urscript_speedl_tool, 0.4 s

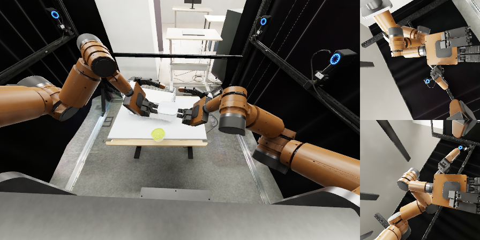R 1 431 503, -88 -37 31, 43 -88 18, 150, tips -96 -45 167, -186 -206 106, -164 -229 95, -37 -90 44, -19 -109 36. L -81 429 519, 99 -7 10, 9 96 -25, 151, tips -94 46 167, -187 207 102, -165 232 93, -37 90 43, -18 109 35. Base. Head 0 50. Camera 835, 2 77 64, 100 -3 0

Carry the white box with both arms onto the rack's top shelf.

speedl(in_tool([0.000, 0.000, 0.000, 0.00, 0.00, 0.00]), a=5) # right
rq_move(0) # right
set_thumb([0.000, 0.000, 0.000]) # right
set_index([0.000, 0.000, 0.000]) # right
set_middle([0.000, 0.000, 0.000]) # right
set_ring([0.000, 0.000, 0.000]) # right
set_little([0.000, 0.000, 0.000]) # right
speedl(in_tool([0.000, 0.000, 0.000, 0.00, 0.00, 0.00]), a=5) # left
rq_move(0) # left
set_thumb([0.000, 0.000, 0.000]) # left
set_index([0.000, 0.000, 0.000]) # left
set_middle([0.000, 0.000, 0.000]) # left
set_ring([0.000, 0.000, 0.000]) # left
set_little([0.000, 0.000, 0.000]) # left
set_base([0.048, 0.010, 0.077])
set_head([0.00, 0.00])
